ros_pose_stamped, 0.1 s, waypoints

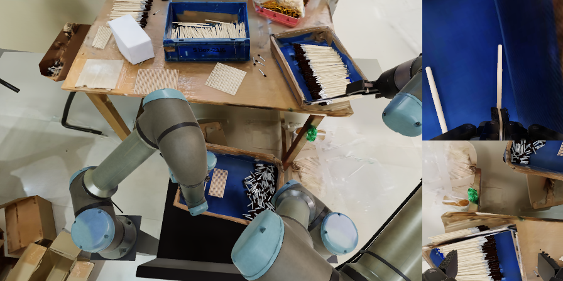R 371 -430 284, 45 2 -89, 1 100 2, 88. L 319 93 -352, 10 20 -97, 41 88 23, 4. Camera -89 23 845, 46 -1 -89, 1 -100 1
right_pose: {position: {x: 0.3714, y: -0.4301, z: 0.2845}, orientation: {x: 0.005, y: 0.973, z: 0.010, w: 0.233}}
right_gripper: {position: 0.0876}
left_pose: {position: {x: 0.3187, y: 0.0928, z: -0.3522}, orientation: {x: 0.214, y: 0.970, z: 0.111, w: 0.025}}
left_gripper: {position: 0.0040}

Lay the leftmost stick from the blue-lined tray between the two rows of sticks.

left_pose: {position: {x: 0.3187, y: 0.0928, z: -0.2822}, orientation: {x: 0.214, y: 0.970, z: 0.113, w: 0.024}}
left_gripper: {position: 0.0001}
